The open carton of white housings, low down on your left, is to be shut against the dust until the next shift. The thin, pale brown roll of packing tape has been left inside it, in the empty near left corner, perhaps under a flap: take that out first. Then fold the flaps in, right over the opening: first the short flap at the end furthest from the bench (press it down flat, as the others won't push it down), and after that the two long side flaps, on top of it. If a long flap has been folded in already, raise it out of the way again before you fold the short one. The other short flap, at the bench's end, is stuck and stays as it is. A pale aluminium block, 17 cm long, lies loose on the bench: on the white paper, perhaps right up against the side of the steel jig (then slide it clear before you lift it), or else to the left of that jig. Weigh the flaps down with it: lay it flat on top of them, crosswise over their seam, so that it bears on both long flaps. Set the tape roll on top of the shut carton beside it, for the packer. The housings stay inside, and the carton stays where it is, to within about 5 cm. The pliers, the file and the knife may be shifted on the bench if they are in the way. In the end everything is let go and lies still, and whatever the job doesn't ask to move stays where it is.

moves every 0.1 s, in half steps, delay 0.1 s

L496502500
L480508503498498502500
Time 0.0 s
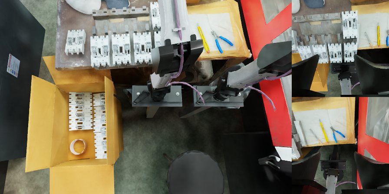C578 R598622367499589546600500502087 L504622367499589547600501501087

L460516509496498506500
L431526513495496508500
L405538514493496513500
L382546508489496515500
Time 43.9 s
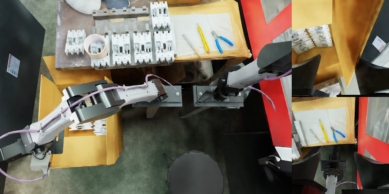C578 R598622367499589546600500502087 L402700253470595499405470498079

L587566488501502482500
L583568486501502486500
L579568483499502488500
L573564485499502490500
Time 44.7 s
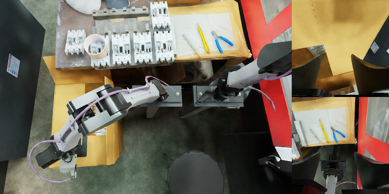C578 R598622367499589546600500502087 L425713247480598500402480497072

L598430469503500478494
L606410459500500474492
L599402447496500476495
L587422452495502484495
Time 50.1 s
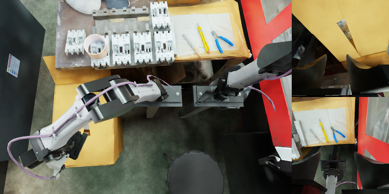C578 R598622367499589546600500502087 L437689255502600503411501546046

L514404557495560508494
L516404559495560508492
L516404561495560510495
L520408565495558510492
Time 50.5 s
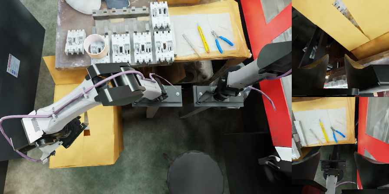C578 R598622367499589546600500502087 L441677266504600504428501570037

L522412567495558512494
L527422568497556512492
L533432568497554510495
L530452554499542508500
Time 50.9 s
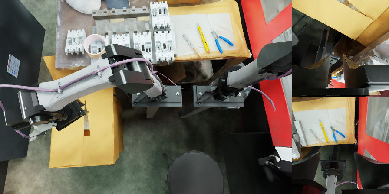C578 R598622367499589546600500502087 L445665276501600502451499587027

L538462558498540506495
L546466563498540504495
L546468561498538504500
L546468561498538506495
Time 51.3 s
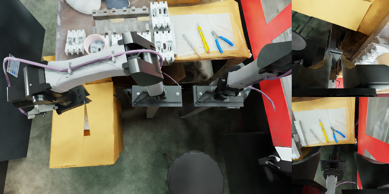C578 R598622367499589546600500502087 L450660286500600501469499595023

L550474565498538504495
L550478563500536504500
L550478563500536504495
L552478565500538504495
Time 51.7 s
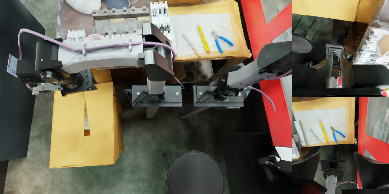C578 R598622367499589546600500502087 L456656296499600501488499599016

L550480563500536504500
L552480563500536506500
L554478565500536504500
L552480559500534504500
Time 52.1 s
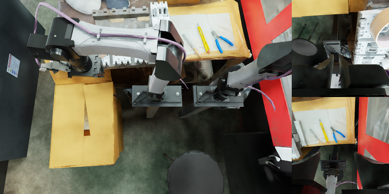C578 R598622367499589546600500502087 L463653307498600502509499600014

L554482559500532504494
L558484560500532504494
L556486556500530504500
L560488554500528506500
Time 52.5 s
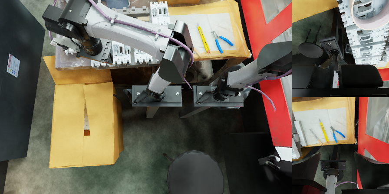C578 R598622367499589546600500502087 L472650319497600503532498595006

L566488554500528504500
L565490548498526504500
L567494546498526506494
L569496544497526508494
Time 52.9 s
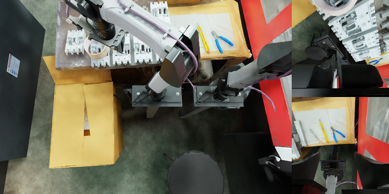C578 R598622367499589546600500502087 L480649328497600504548498588000

L569498538497526508500
L570500533495524508500
L572504529493524509500
L570506527493522511500
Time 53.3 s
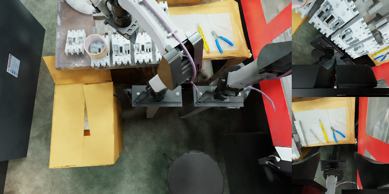C578 R598622367499589546600500502087 L494649338495600503566501575000

L570506527495522510500
L570508527493522511500
L564510528493522511500
L564510532493522511500
